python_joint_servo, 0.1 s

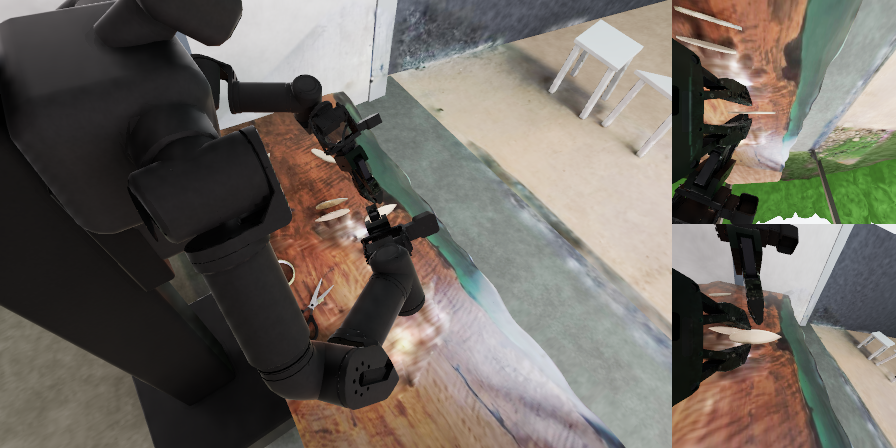R joints -5 -39 30 -97 -92 35 -10, 398 -77 106, 42 66 -62, 2 -69 -73, 29. L joints -26 23 -37 -81 104 52 32, 421 -45 125, 18 -67 -72, 0 -73 68, 26. Camera -21 -528 960, 30 47 -83, 84 -54 0
right.servo_j([-0.081, -0.677, 0.521, -1.698, -1.602, 0.610, -0.169])
right.gripper.move(0.029)
left.servo_j([-0.454, 0.395, -0.639, -1.421, 1.816, 0.908, 0.562])
left.gripper.move(0.026)

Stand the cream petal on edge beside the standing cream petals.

right.gripper.move(0.019)
left.servo_j([-0.467, 0.369, -0.651, -1.384, 1.794, 0.894, 0.546])
